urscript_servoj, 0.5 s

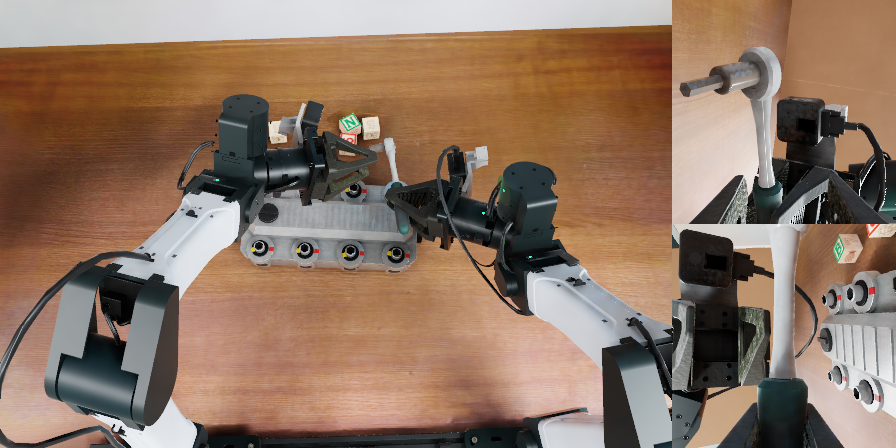R joints 9 87 35 31 -54 74, 340 -57 172, 41 88 -22, -13 -19 -97, 19. L joints -17 104 63 10 61 -67, 387 -15 189, 16 -96 -25, 14 -23 96, 34. Camera 34 25 892, 35 0 -94, -3 -100 -1
servoj([0.1521, 1.5243, 0.6072, 0.5373, -0.9406, 1.2880]) # right
rq_move(204) # right
servoj([-0.2919, 1.8208, 1.1057, 0.1694, 1.0560, -1.1718]) # left
rq_move(160) # left

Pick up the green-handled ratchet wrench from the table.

servoj([-0.0242, 1.7397, 1.1018, -0.5785, -1.0989, 0.1210]) # right
rq_move(255) # right
servoj([-0.2983, 1.8453, 1.2055, -0.0445, 1.0651, -1.0176]) # left
rq_move(255) # left
